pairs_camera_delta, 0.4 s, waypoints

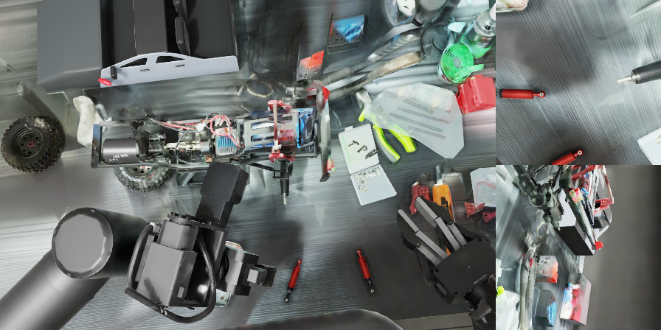R 230 69 702, -51 -71 49, 83 -55 8, 25. L 14 157 745, 48 24 84, 83 17 -53, 33. Camera 852, -7 -23 -97

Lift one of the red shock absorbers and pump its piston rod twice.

R: position x=-24 y=+11 z=+18 rotation rx=+3.3 ry=-2.7 rz=-2.4 grip=-1 | L: position x=+50 y=+17 z=+39 rotation rx=+10.3 ry=-9.4 rz=+2.6 grip=-1
